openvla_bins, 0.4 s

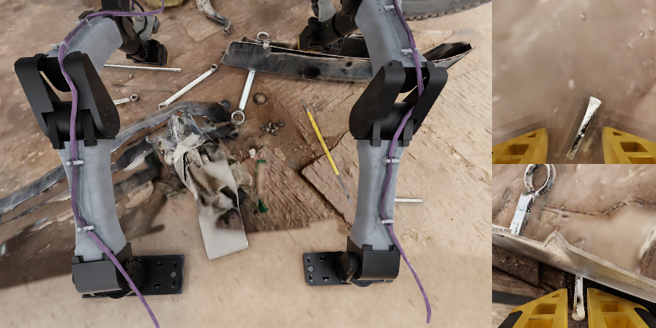R 170 -345 660, -44 -8 90, 90 -7 43, 9. L -285 -338 718, 11 -18 98, 99 14 -9, 34. Camera 584, 2 -33 -94

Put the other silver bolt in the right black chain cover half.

129 128 129 128 128 128 49 128 128 128 127 128 127 49
